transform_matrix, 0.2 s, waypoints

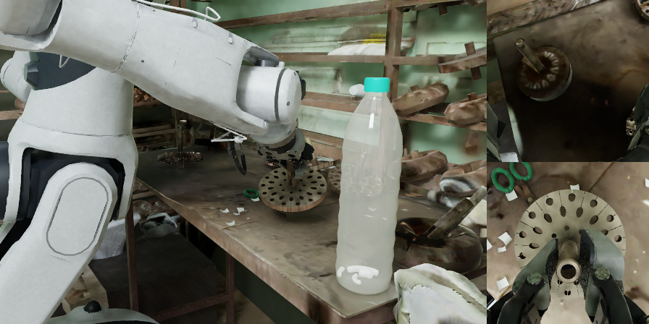R 261 -320 122, 63 54 -56, 65 -76 -1, 17. L 356 347 208, 78 -22 -58, -27 -96 0, 120. Camera -205 -962 313, 48 85 -23, 87 -49 0
right matrix: 0.434 0.646 0.628 0.261 0.356 -0.763 0.540 -0.320 0.828 -0.011 -0.561 0.122; gripper: 0.017
left matrix: 0.558 -0.271 0.784 0.356 -0.159 -0.963 -0.219 0.347 0.814 -0.003 -0.581 0.208; gripper: 0.120

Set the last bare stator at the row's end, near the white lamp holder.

right matrix: 0.455 0.597 0.661 0.279 0.328 -0.802 0.498 -0.325 0.828 -0.010 -0.561 0.123; gripper: 0.000
